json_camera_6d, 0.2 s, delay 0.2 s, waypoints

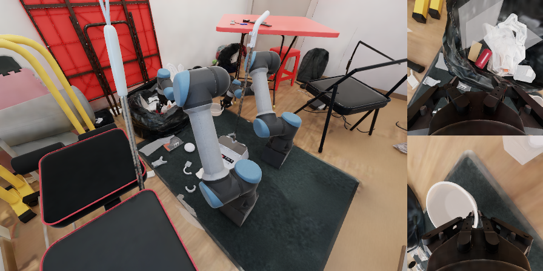R 191 -270 1641, -37 71 60, 93 24 29, 8. L -295 -198 1191, -22 58 78, 33 -71 62, 85. Camera 943, 1 -74 -67
{"right": {"position": [0.191, -0.270, 1.641], "rotation": [-0.056, -0.666, 0.744, 0.927, 0.242, 0.286], "gripper": 0.008}, "left": {"position": [-0.295, -0.198, 1.191], "rotation": [-0.918, -0.394, 0.040, 0.332, -0.711, 0.619], "gripper": 0.085}}

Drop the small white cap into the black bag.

{"right": {"position": [0.192, -0.270, 1.640], "rotation": [-0.055, -0.672, 0.739, 0.927, 0.242, 0.288], "gripper": 0.000}, "left": {"position": [-0.205, -0.109, 1.181], "rotation": [-0.765, -0.539, 0.354, 0.636, -0.540, 0.551], "gripper": 0.085}}
